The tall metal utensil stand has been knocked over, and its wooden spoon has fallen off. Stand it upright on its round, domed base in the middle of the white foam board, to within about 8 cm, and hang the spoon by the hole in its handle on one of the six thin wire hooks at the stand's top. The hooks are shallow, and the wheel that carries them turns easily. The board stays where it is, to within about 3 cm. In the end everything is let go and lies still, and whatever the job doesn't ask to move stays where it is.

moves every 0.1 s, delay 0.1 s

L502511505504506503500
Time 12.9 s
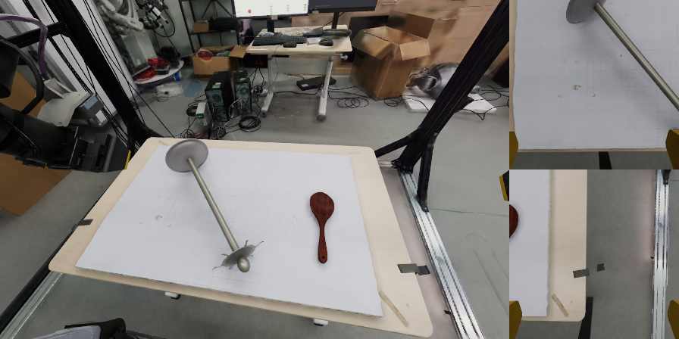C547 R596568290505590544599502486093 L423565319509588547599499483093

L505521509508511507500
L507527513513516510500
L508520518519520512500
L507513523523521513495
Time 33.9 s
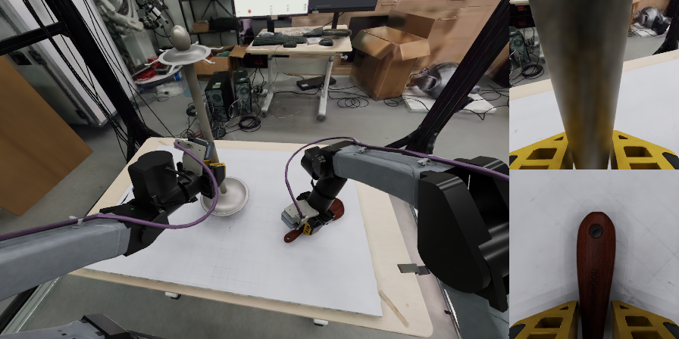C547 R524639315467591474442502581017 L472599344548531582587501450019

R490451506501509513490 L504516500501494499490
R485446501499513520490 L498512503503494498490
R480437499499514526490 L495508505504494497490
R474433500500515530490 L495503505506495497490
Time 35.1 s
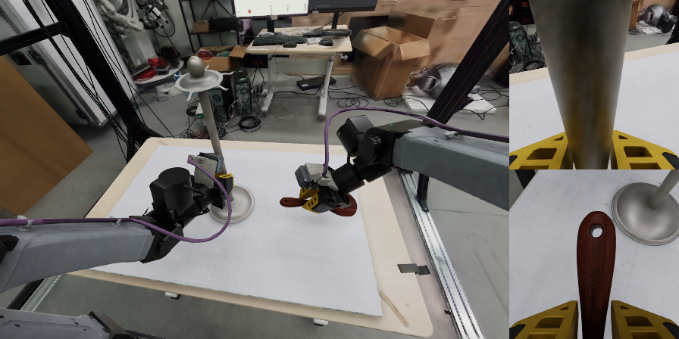C547 R518605317422563500491488599017 L473607344545529585588500453019

R476433508506509530490 L496503499
R478435509507507528490 L496503500500498500537
R479437507508505527490 L497503500500498500537
R481438505508504525490 L498505500499499501527
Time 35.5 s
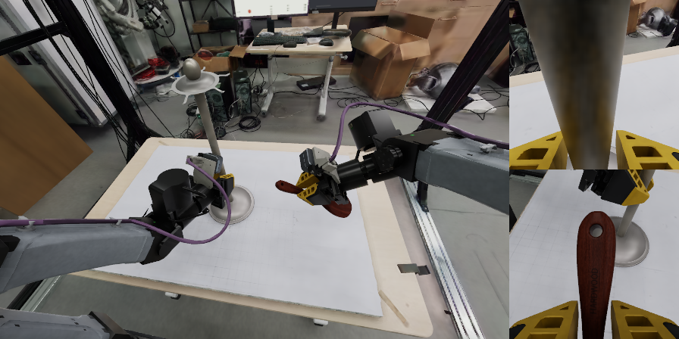C547 R516597319415551511506489599017 L472604345544523587589500455053

R482438504509503524490 L498514497495500503500
R482437503510502524490 L498518496493500504500
R482438501511502523490 L498519496493500504500
R482438499511501522490 L498518496493500504500
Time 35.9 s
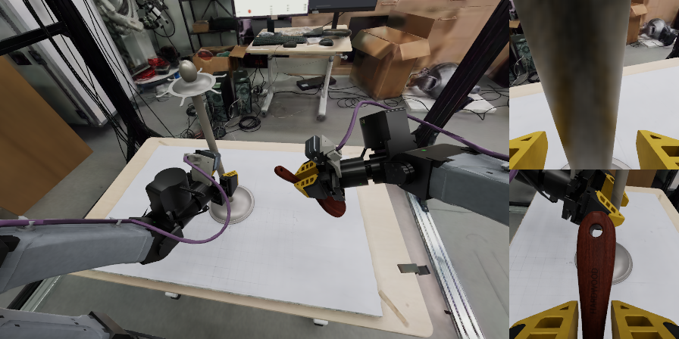C547 R514591321411539522520491597017 L472604345544522587589500455054

R482437498512501522490 L499516496494501503500
R483436498513501521490 L499513497495501502500
R482437497513502521490 L500509498497501501500
R481436497514503521490 L500506498
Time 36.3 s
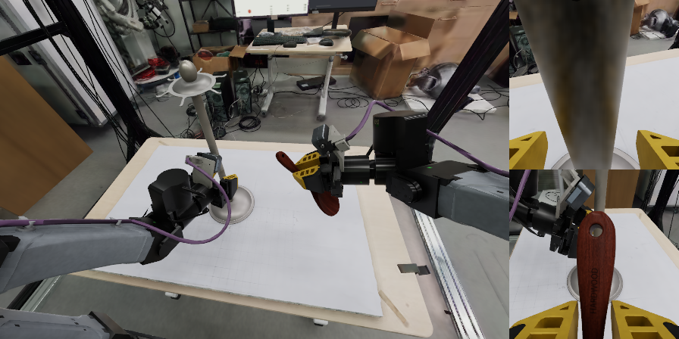C547 R513584323409526531531496595017 L472607345543527586589501455054

R481435496514505521490 L500504499
R483435496514506521490 L500502499
R485436495515506520490
R487439495515504519490 L501498501
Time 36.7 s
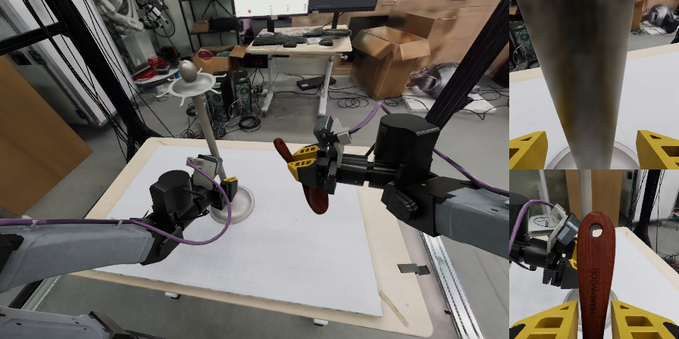C547 R510577325411512543543501590017 L472608344543529586589501455054

R488444493515502516490 L501497500
R489447492515502515490 L501498500
R488449490515502514490 L501497500
R488450489514502514490 L501497500
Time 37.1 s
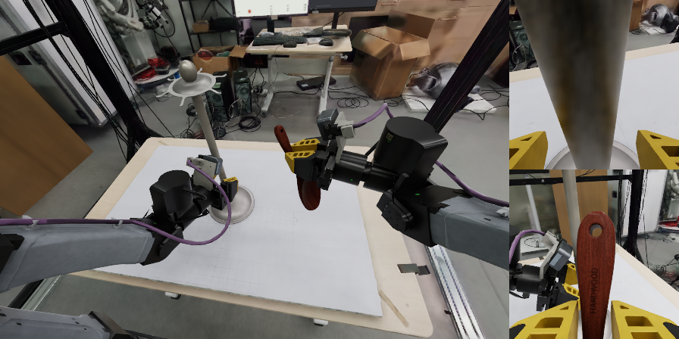C547 R509573326413503550550505587017 L472608344543529585589500455054

R489449489515502514490 L501497501
R490450489515501513490 L501497501
R491453488515500511490 L500497501
R491456487515498508490 L500497501
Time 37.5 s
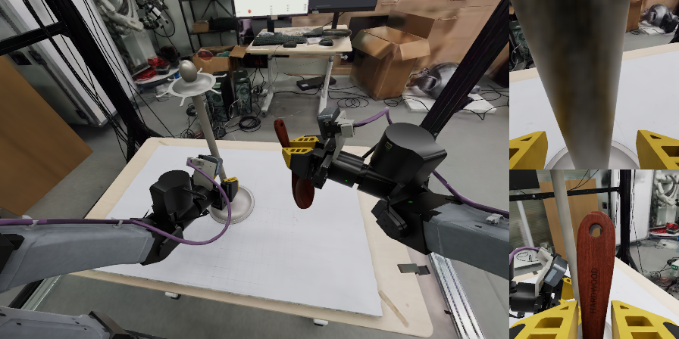C547 R509570327416498555554508584017 L472608344543529585589500455054

R491459486514496507490 L500498501
R491461485514495506490 L501497500
R491462484514495505490 L501497500
R490462484514495505490 L500498501
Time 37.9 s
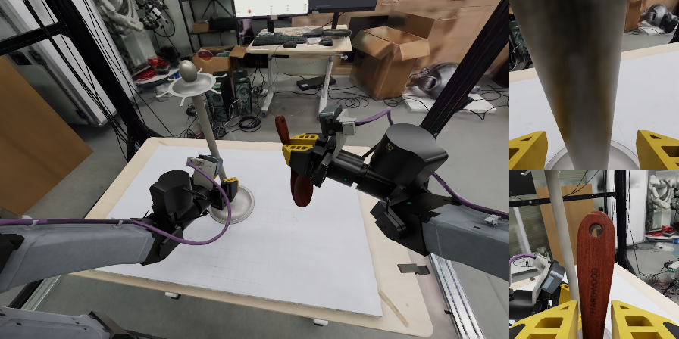C547 R508569327417496555555508583017 L472608344544529585589500454054

R492465486513495505490 L499498501
R495471489511496504490 L500498501
R498480494508498503490 L501498500
R498487497505498501490
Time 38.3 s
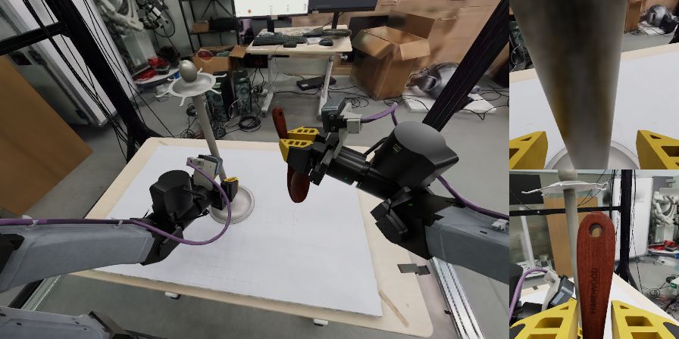C547 R507562324416488553553502585017 L472608344544528585589500454054

R498492498503498500490
R498495499
R499496500
hold
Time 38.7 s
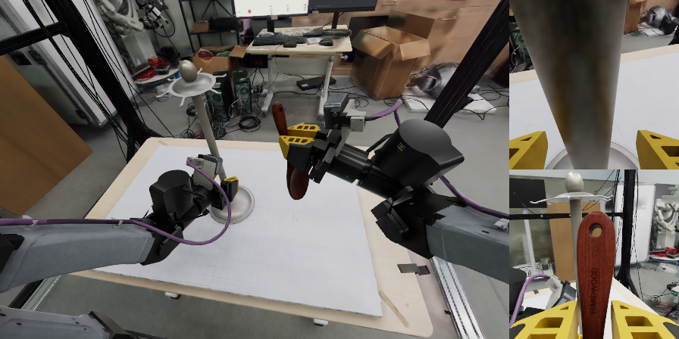C547 R506560324415486551552501586017 L472608344544528586589500454054

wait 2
R500502501
R500502501
R500502501
R500502501
R500503501
R500503501
R500503501
R500502501
R500502501
R494501503501500503490 L493494488
R487498505503499507490 L487489475
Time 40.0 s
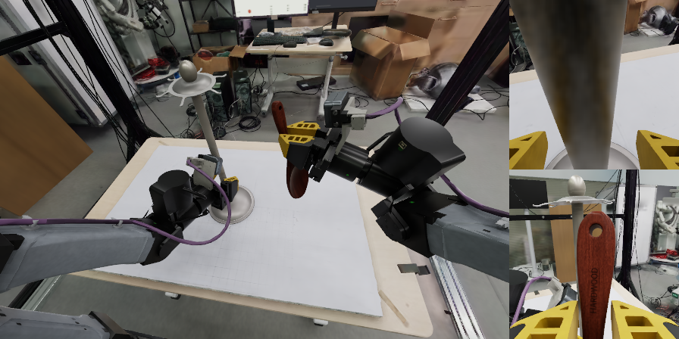C547 R506559324415486551551500586017 L472608344544528586589500454054

R486498505504499507490 L487488474
R484499509504499509490 L486485472
R485500511503500511490 L486489471
R485498512502501510490 L483489465499501501500
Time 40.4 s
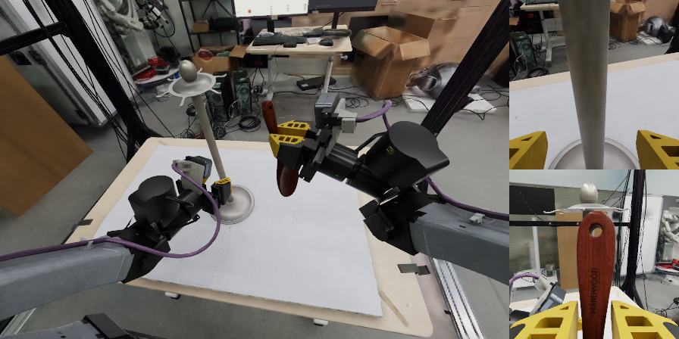C547 R500558324414478546548497588017 L468600336544523587589500454054

R486498511501502508490 L484485464501503499500
R492498509500502505490 L489496474499503500500
R494499510499503504490 L492494477500504500500
R494504511497503503490 L492491477500505500500
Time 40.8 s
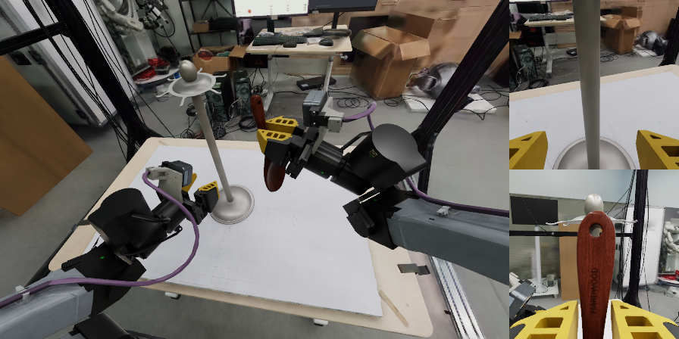C547 R497555324415473545547496588017 L464591327547515587588499453054

R494508511496502503490 L492491480500504500500
R496512511496502502490 L492483482502505499500
R498514511495502501490 L493482484502505499500
R499513510496502502490 L493479484502505499500
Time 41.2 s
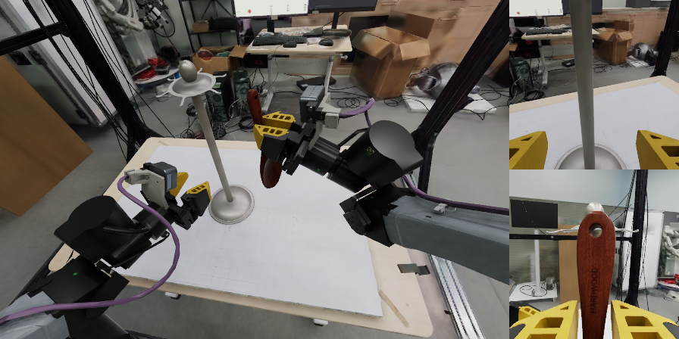C547 R495554325415472545548496588017 L461583321550508586586499450054

R499512509496502502490 L496468486505506498500
R499512509496502502490 L498461489505506497500
R499510508496502501490 L499458491506506497500
R500505504 L500458493506506497500
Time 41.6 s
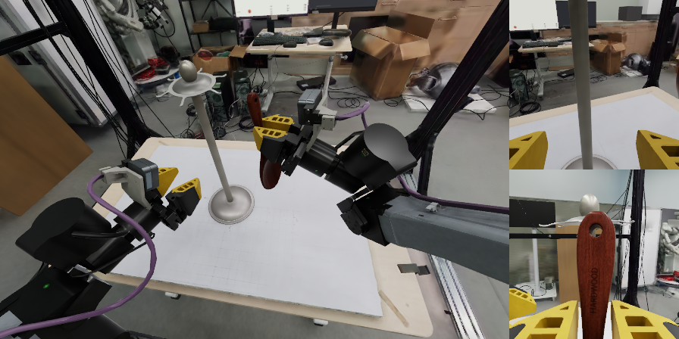C547 R495557327416473547549499587017 L460573318554499584584499446054

L501464494505505497500
L501470496503505498500
L501475497502504498500
L500483498
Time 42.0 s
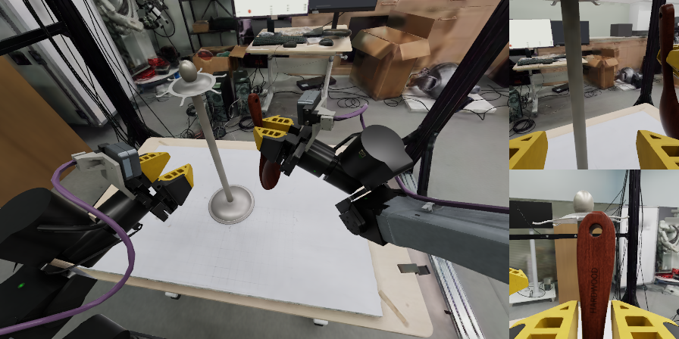C547 R495557327417473548550500587017 L460562317558491581582500442054

L501484498501502499500
L500486498
L500484499501502499500
L499484500
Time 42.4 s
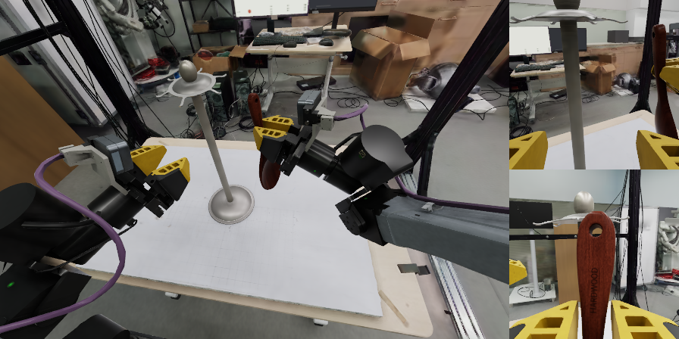C547 R495557327417473548550500587017 L460558317559488580581500441054

L499486500
L499486500501501500500
L500488500
L499492500
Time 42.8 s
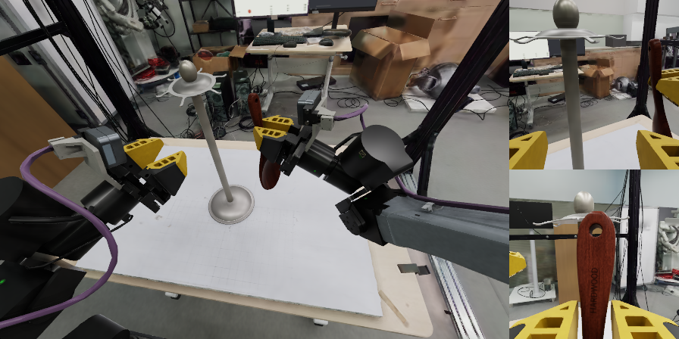C547 R495557327417473548550500587017 L460555317559487579580500440054

L499493500
L499493499
L498493500
L498493500
L498493499
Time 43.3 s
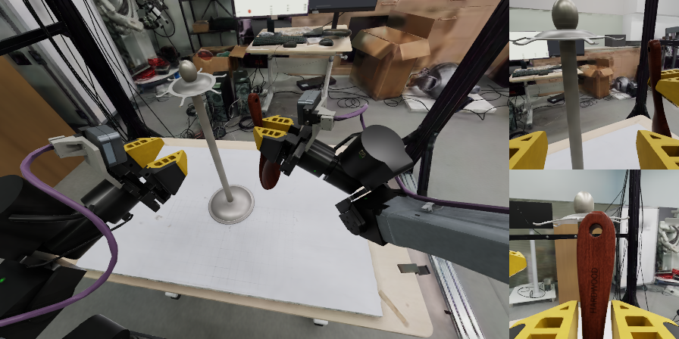C547 R495557327417473548550500587017 L460555317559487579580500440054

L499495499
hold
L500502500
hold
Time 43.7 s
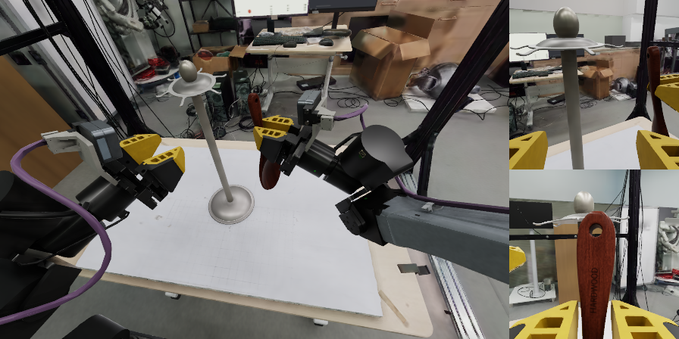C547 R495557327417473548550500587017 L460554317560488579580500440054

hold
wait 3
R494497498
R489493497
R485490497
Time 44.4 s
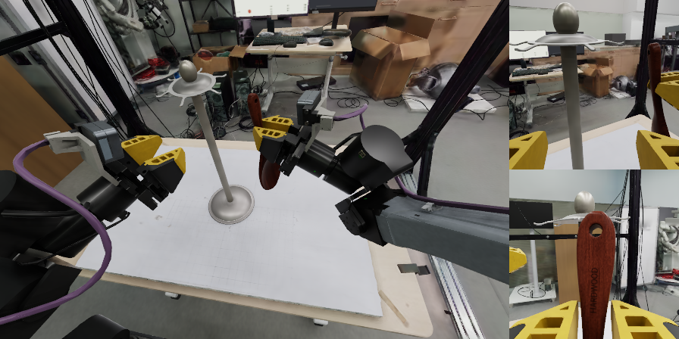C547 R493557326416473546548500588017 L460554317560488579580500440054

R485488500
R489487504
R492491506500503500490
R493494507500503499490
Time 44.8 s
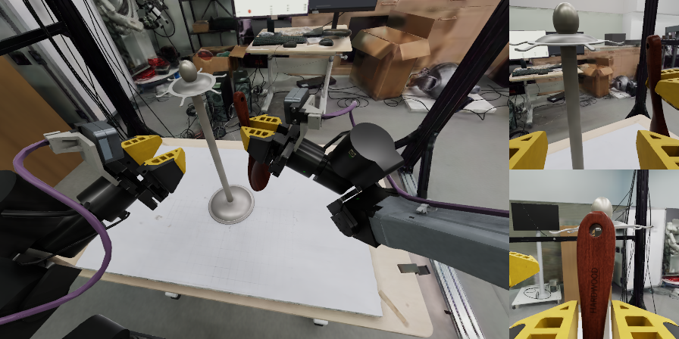C547 R489553325415471545547500588017 L460554317560488579580500440054

R495497508499503499490
R494498508499503499490
R494497508499503499490
R496497508500503499490
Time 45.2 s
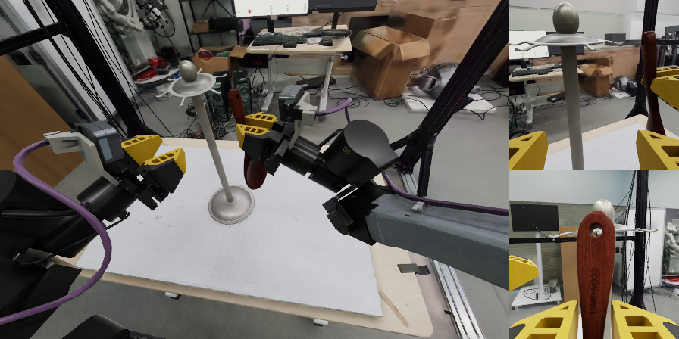C547 R487553325415472545547500588017 L460554317560488579580500440054

R498498507500503499490
R500498506500503499490
R500498506
R500498506
R500498505
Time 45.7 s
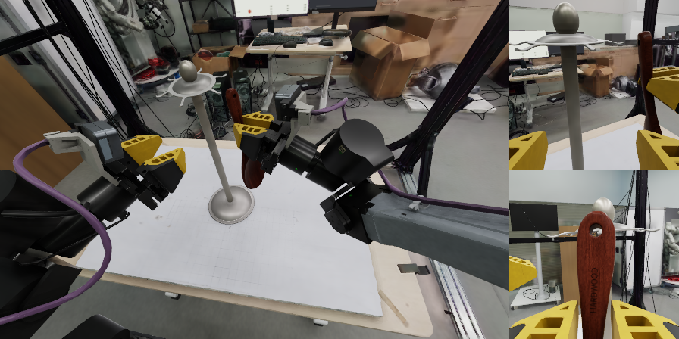C547 R487553326416472546548500588017 L460554317560488579580500440054

R500498504
R500499503
hold
hold
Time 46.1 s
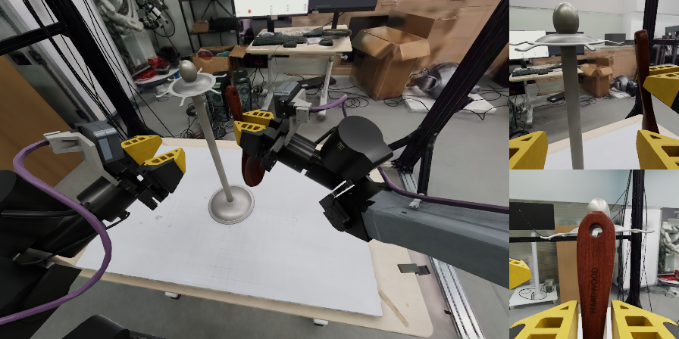C547 R487553327416473548549500587017 L460554317560488579580500440054

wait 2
R497500500
R494500501
R495499501
R497500501
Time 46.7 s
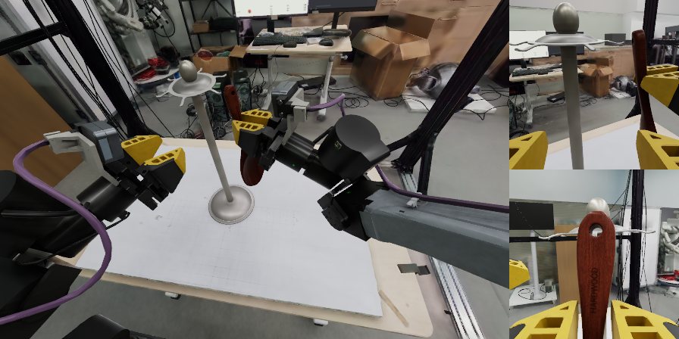C547 R485553327416473547549500587017 L460554317560488579580500440054

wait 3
R499500501
R497499503
R497500502
R498500501
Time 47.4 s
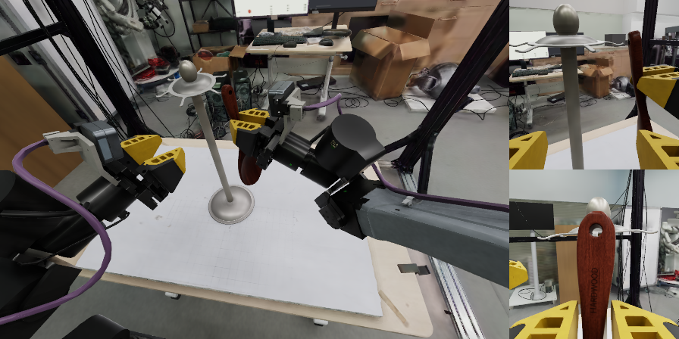C547 R485553328416472548549500587017 L460554317560488579580500440054

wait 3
R497501501
R495501502
R495501502
R497501501
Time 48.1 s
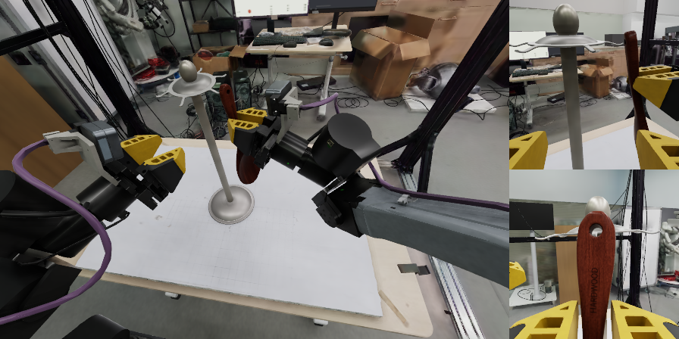C547 R483553329416472547549500587017 L460554317560488579580500440054

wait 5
R499503500
R499504500
R499504500
R500503500
R500502500
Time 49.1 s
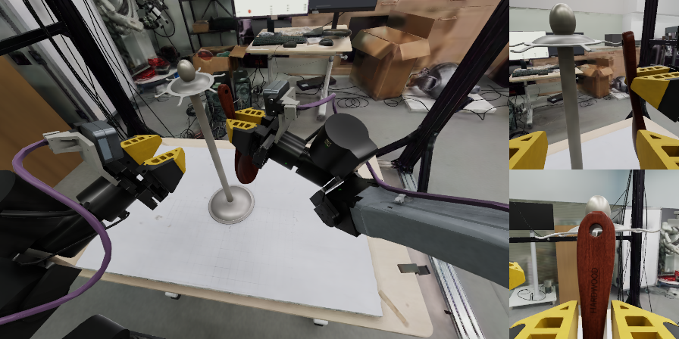C547 R483553329416472547549500587017 L460554317560488579580500440054

R501502500
hold
R500502500
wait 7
R502501497
R505501495
R505501495
R504499495
R504495495
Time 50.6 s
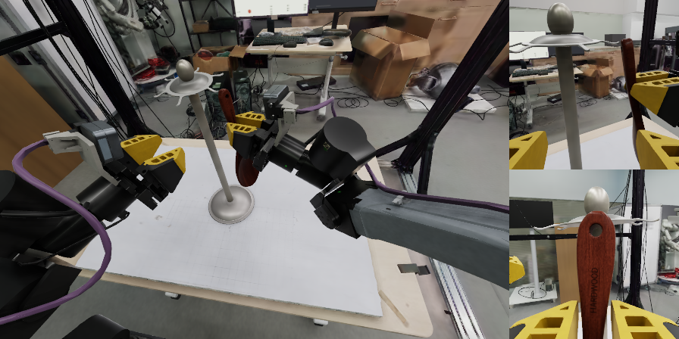C547 R483555329416474548549501587017 L460554317560488579580500440054

R504493495
R504492495
R504492495
R504491496
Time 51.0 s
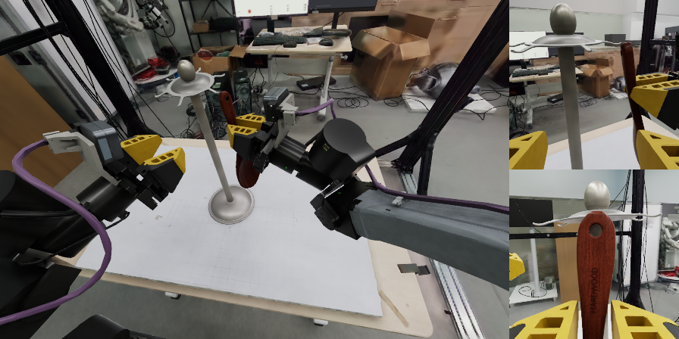C547 R483556329416475548549501587017 L460554317560488579580500440054

R504489496
R504489496
R503489496
R503489496
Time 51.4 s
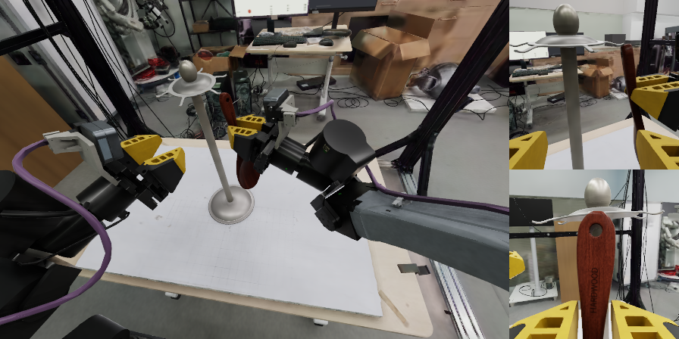C547 R483556328416475548549501587017 L460554317560488579580500440054

R503490497
R502491498
R502491498
R501495499
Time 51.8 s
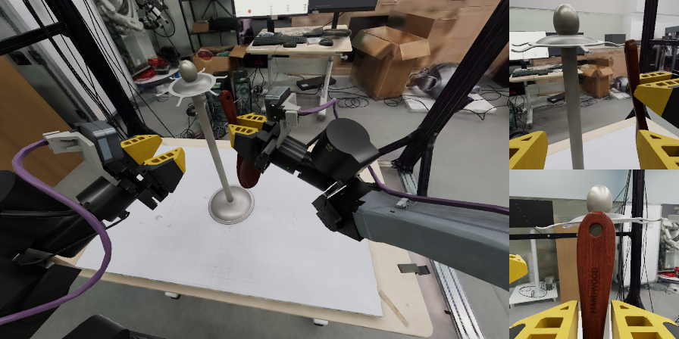C547 R484554327416473548549500587017 L460554317560488579580500440054

hold
R498503501
R498503501
R498503502
R499503502
R499503502
R499503502
R499503502
R499503502
R499503502
R499503502
R497503501
R496503501
R496503500
R495503500
R495503500
R496503500
R496503501
R496503501
R496503501
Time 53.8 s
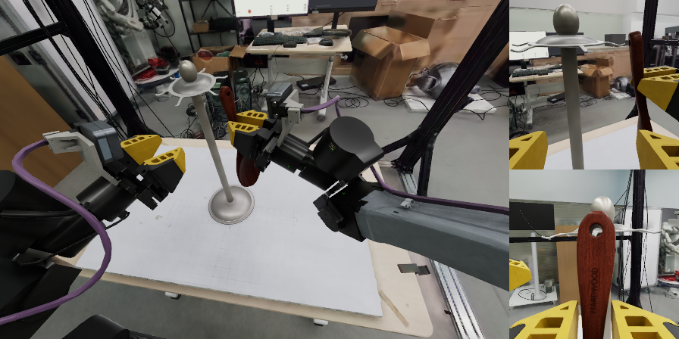C547 R483553327416473547549500587017 L460554317560488579580500440054

R498502501
hold
hold
hold
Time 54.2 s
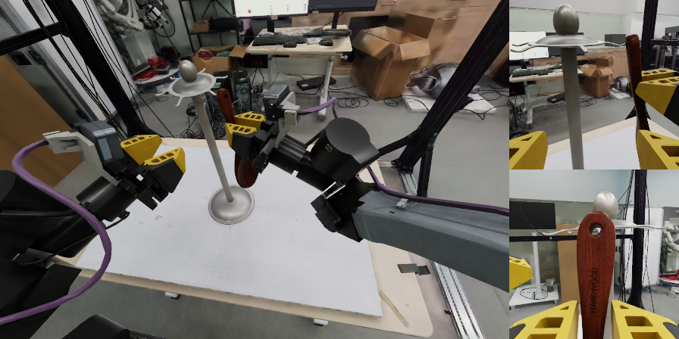C547 R483554327416473547549500587017 L460554317560488579580500440054

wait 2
R499500500
R498499499
R498499499
R498500498
R499500499
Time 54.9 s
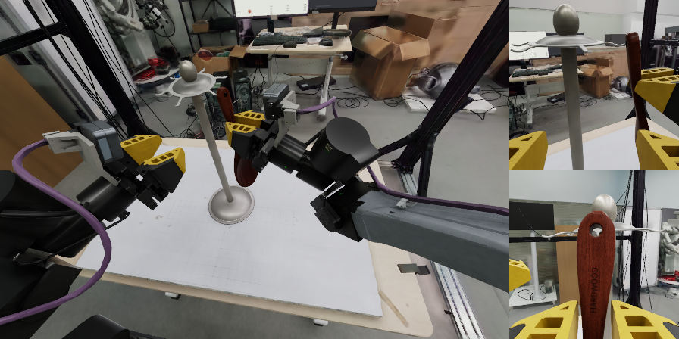C547 R483553327416472547549500587017 L460554317560488579580500440054

hold
hold
R499501499
R499501498
R499501499
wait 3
R499501501
R497501503
R497501503
R497502503
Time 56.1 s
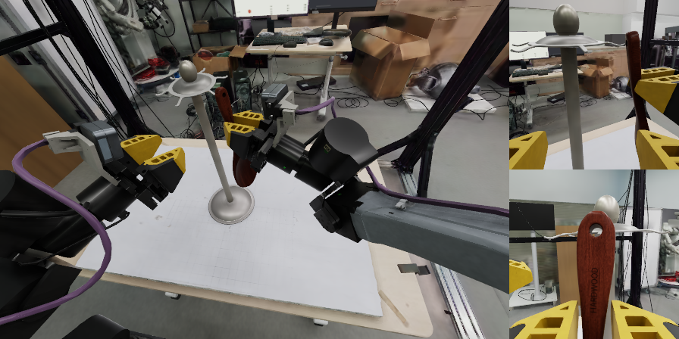C547 R482552327417472547549500587017 L460554317560488579580500440054

R498504502
R498503502
R498503502
R498503502
R499503502
R499503501
